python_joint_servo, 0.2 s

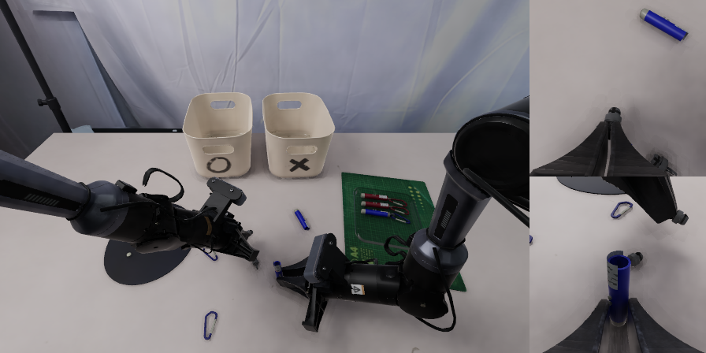R joints 28 123 -19 -40 -68 -5, 221 -41 23, 31 81 -49, 93 -36 0, 12. L joints -36 106 -38 40 -13 -42, 300 47 43, 43 -47 -77, -63 -77 11, 2. Camera -9 1 493, 74 -1 -68, -1 -100 0
right.servo_j([0.484, 2.146, -0.333, -0.707, -1.183, -0.089])
right.gripper.move(0.012)
left.servo_j([-0.629, 1.851, -0.668, 0.704, -0.227, -0.729])
left.gripper.move(0.002)

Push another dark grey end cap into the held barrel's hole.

right.servo_j([0.484, 2.143, -0.333, -0.712, -1.158, -0.078])
right.gripper.move(0.000)
left.servo_j([-0.696, 1.793, -0.706, 0.597, -0.056, -0.911])
left.gripper.move(0.000)
